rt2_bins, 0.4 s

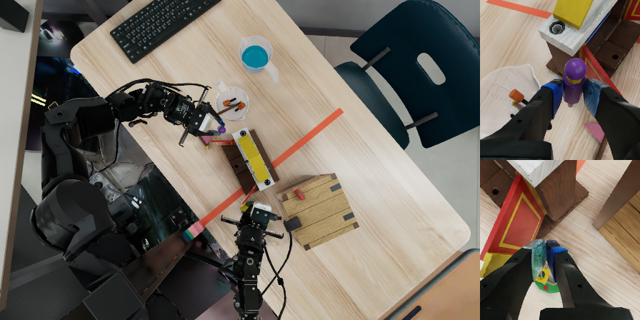R 250 -50 80, 54 44 -72, 56 -82 -8, 0. L 300 167 118, 42 -71 -56, -90 -42 -14, 19. Camera 251 21 1074, 4 5 -100, 78 -62 0

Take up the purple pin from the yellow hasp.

0 128 128 128 128 128 128 255 128 128 128 128 128 128 255
